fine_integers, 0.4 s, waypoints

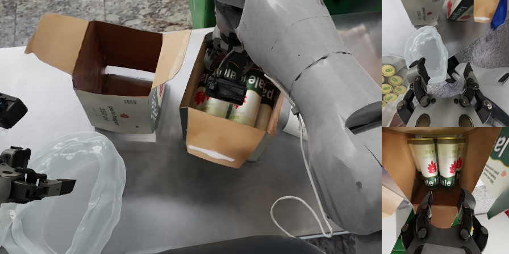R 556 -117 239, 1 1 -100, 41 91 1, 61. L 344 212 331, 23 -49 -84, -48 -81 34, 87. Camera 180 7 912, 35 -4 -94, -12 -99 0
55583,-11681,23939,6634,30585,160,6130,34366,21170,33068,25884,-5920,4847,8672

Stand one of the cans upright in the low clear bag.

57147,-11601,17081,6540,30565,975,6060,34376,21195,33049,25882,-5924,4866,8558
